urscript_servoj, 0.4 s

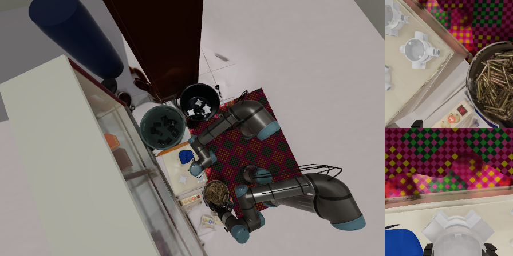R joints 108 -76 110 -122 -91 18, 453 30 296, -3 -3 -100, 0 100 -3, 52. L joints 89 -107 127 -122 -103 -52, 399 320 416, 20 -21 -96, -74 61 -29, 76. Camera 450 -31 1459, -6 -21 -98, -95 30 -1
servoj([1.8869, -1.3210, 1.9191, -2.1311, -1.5965, 0.3209]) # right
rq_move(105) # right
servoj([1.5615, -1.8635, 2.2106, -2.1278, -1.7893, -0.9094]) # left
rq_move(34) # left

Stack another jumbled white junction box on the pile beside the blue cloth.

servoj([1.8897, -1.3149, 1.9198, -2.1359, -1.6018, 0.3263]) # right
rq_move(222) # right
rq_move(33) # left
